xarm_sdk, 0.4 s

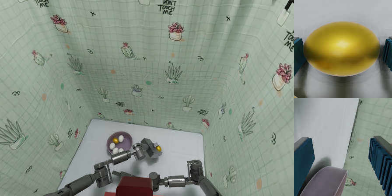R 293 184 79, 31 89 -34, -13 40 91, 50. L 518 -104 25, 34 -52 -78, -83 -56 1, 71. Camera -63 -39 1223, 69 3 -72, 6 -100 1
right.set_servo_cartesian([293.4, 183.8, 78.7, 110.7, 13.6, 165.7])
right.set_gripper_position(580)
left.set_servo_cartesian([517.9, -103.6, 24.8, 179.4, -38.5, -55.9])
left.set_gripper_position(821)

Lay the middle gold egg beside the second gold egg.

right.set_gripper_position(576)
left.set_servo_cartesian([517.8, -103.9, 30.5, 179.3, -38.5, -55.7])
left.set_gripper_position(799)
